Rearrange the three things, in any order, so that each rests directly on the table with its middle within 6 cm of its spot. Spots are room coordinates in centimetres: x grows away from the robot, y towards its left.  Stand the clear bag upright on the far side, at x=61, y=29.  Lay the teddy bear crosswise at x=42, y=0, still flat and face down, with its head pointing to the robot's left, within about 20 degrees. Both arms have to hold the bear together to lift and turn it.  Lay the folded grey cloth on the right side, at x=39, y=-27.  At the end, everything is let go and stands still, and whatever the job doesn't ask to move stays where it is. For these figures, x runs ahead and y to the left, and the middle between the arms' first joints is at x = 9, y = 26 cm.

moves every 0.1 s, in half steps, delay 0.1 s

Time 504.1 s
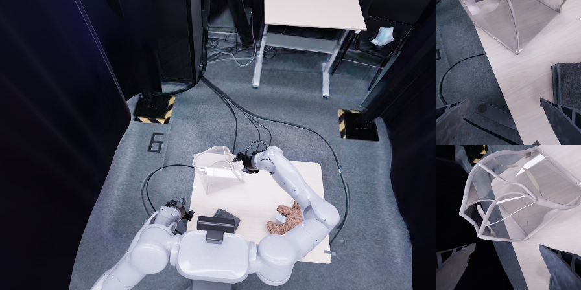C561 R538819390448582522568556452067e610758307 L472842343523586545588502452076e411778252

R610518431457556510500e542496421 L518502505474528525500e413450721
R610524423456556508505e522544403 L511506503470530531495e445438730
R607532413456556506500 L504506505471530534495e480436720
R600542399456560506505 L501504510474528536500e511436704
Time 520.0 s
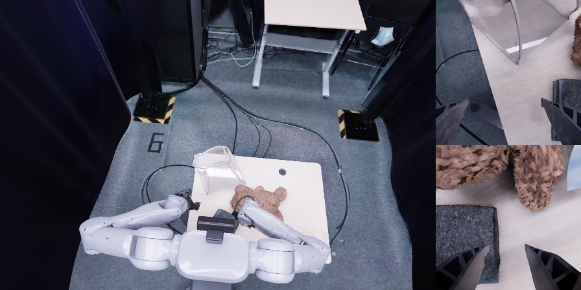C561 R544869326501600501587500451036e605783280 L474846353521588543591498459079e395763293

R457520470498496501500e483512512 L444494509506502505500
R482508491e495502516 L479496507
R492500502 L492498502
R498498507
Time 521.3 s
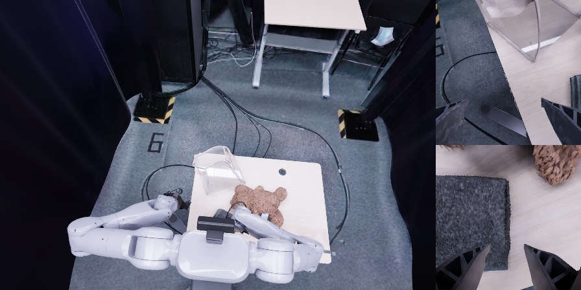C561 R537873322501600500588500453035e601787281 L465845355520587546591501458079e391754291

R498546507499500503500
R497550505
R502542499
R499534496
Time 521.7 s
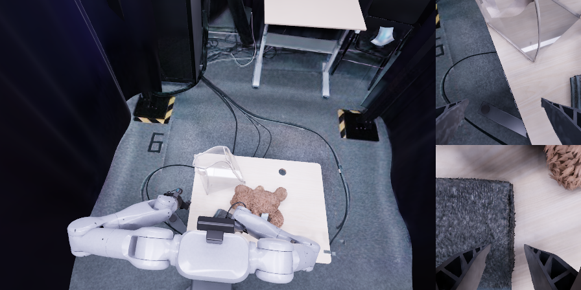C561 R537883323499600500588501452035e598789282 L465845355520587546591501458079e391754291

R499524496500498500466
R499518496500498500466
R500510494499500498481
R500504494497500499492
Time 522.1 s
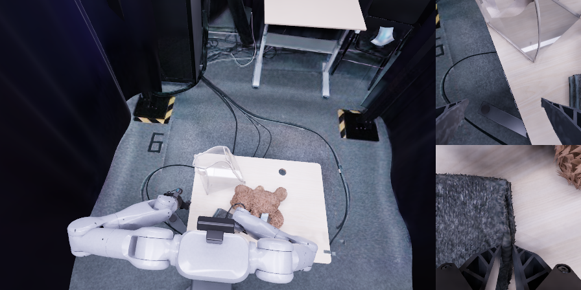C561 R537886324500600501588501453009e597790282 L465845355520587546591501458079e391754291

R500502494498500501492
R501502496498500501492
R501502496
R501502496
R501502497
R501502497
hold
R511494482499506498492
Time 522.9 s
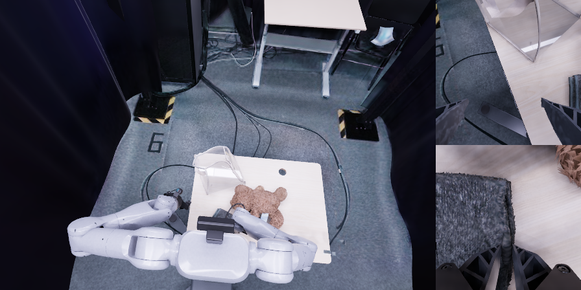C561 R537886323499600500588501453009e597790282 L465845355520587545591501458079e391754291

R523486466501514497492
R541478445499520498492
R553472437500524500492
R572480431500514500492
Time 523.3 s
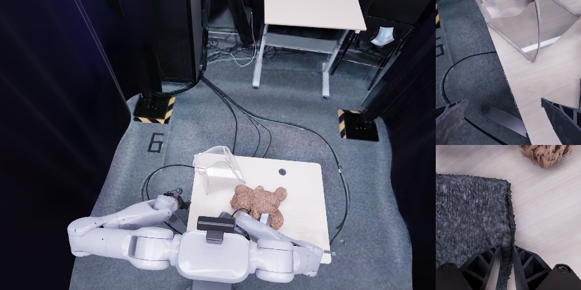C561 R542883315500600500582500443009e602786276 L465845355520587545591501458079e391754291

R588490428500504500492
R604496437499492498492
R614498449499480496492
R619498466501470496492
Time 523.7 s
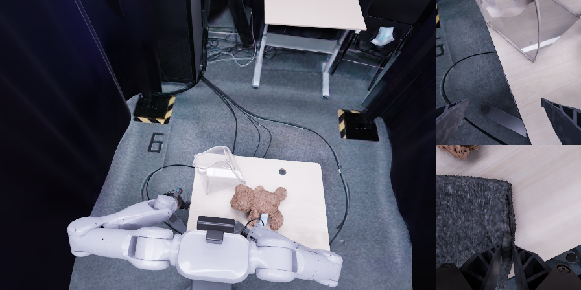C561 R559882302499600500582501443009e614773268 L465845355520587545591501458079e391754291

R622496474501466497492
R625496485501464497492
R630498492499464496492
R629498503501466496492
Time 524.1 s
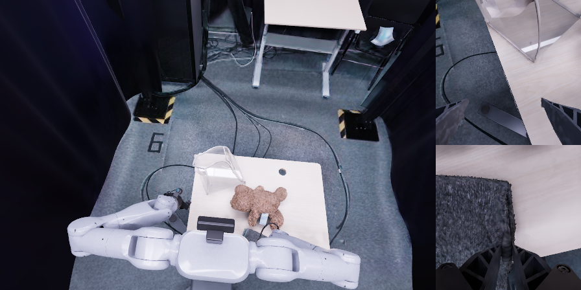C561 R581882297498600500594502467009e622757266 L465845355520587545591501458079e391754291

R628496512503466495492
R623496517501468496492
R621496524501468496492
R619496538503466495492
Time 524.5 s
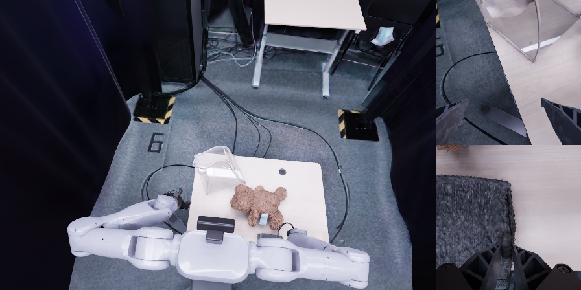C561 R608882299499600500600501495009e625749267 L465845355520587545591501458079e391754291

R615496545504466492492
R607496560505462490492
R600498571506456487492
R585498588506452487492
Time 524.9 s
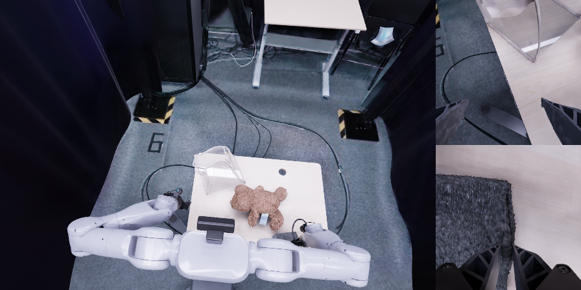C561 R628882306505600501598495521009e625749269 L465845355520587545591501458079e391754291

R573498596505450488492
R560498609505450490492e484550530
R551498614507448489492e481552538
R539502616507452489492
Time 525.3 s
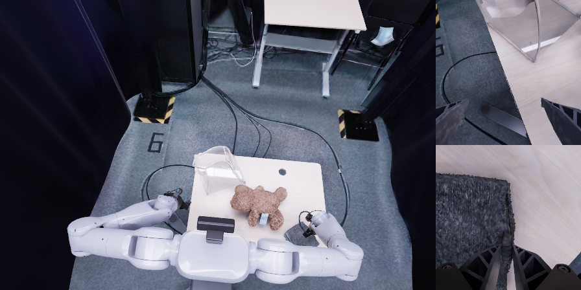C561 R644882324513599506581486557009e622756274 L465845355520587545591501458079e391754291

R533504617505456488492
R524508610505464490492
R516512596506472494492
R507512567503482497492
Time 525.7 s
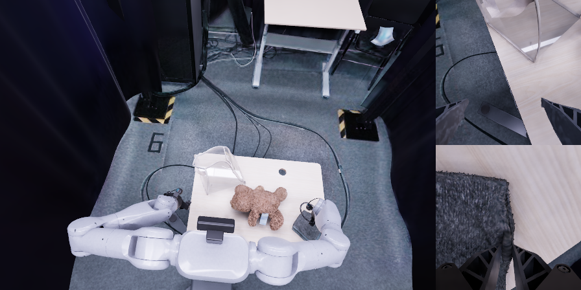C561 R653883344518598513559479578009e617765285 L465845355520587545591501458079e391754291

R502508546501490497492
R498502526
R496500514
R496498508
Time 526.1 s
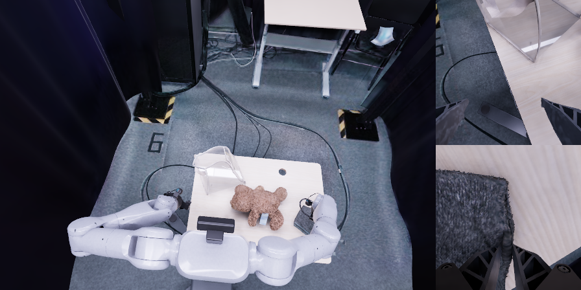C561 R654885351519597515553477581009e613770292 L465845355520587545591501458079e391754291

R495498506
R495498506
R495498506
R497498505
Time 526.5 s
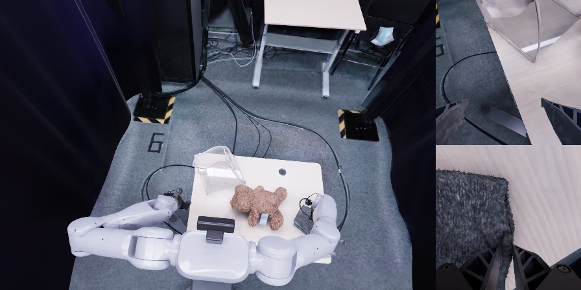C561 R654885351518597515553477582009e612770292 L465845355520587545591501458079e391754291

hold
hold
R500498500500500500514
R498496501500500500514
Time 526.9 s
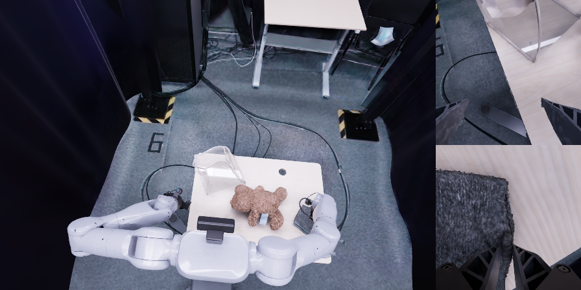C561 R653885352518597515553477582010e613769292 L465845355520587545591501458079e391754291

R494472495500500500511
R491450490
R488428483
R482414476
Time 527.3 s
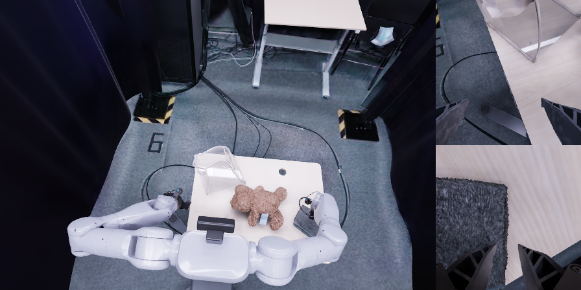C561 R651878351518597515553477582022e617763287 L465845355520587545591501458079e391754291

R476406472
R473402467
R479422473
R487442479
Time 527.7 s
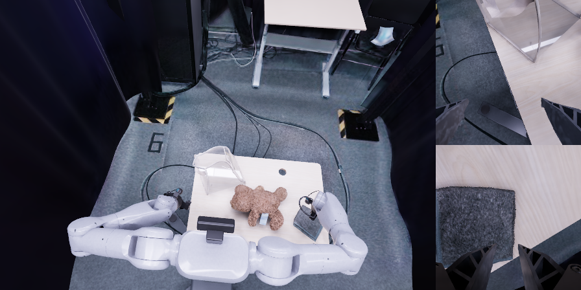C561 R645860346518597515553477582022e625749277 L465845355520587545591501458079e391754291

R494472487
R501490496
hold
hold
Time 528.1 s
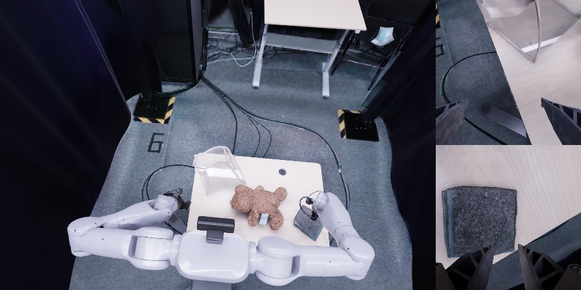C561 R644855344518597515553477582022e626744273 L465845355520587545591501458079e391754291

hold
hold
hold
hold
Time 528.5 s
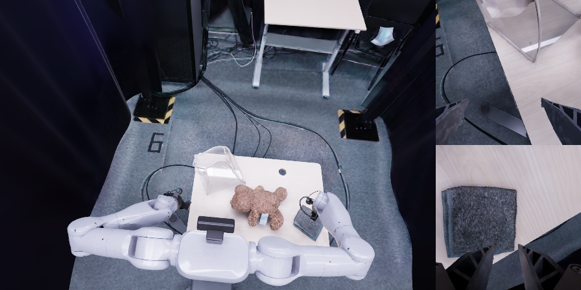C561 R644855344518597516553477582022e626744273 L465845355520587545591501458079e391754291

hold
hold
hold
hold
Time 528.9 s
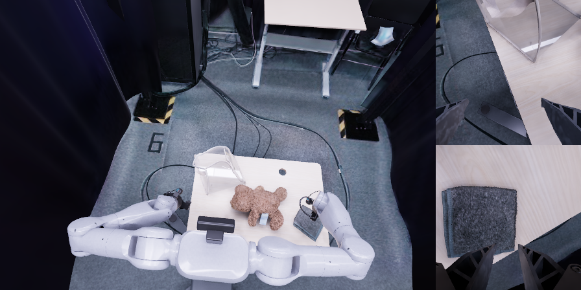C561 R644855344518597515553477582022e626744273 L465845355520587545591501458079e391754291

hold
hold
hold
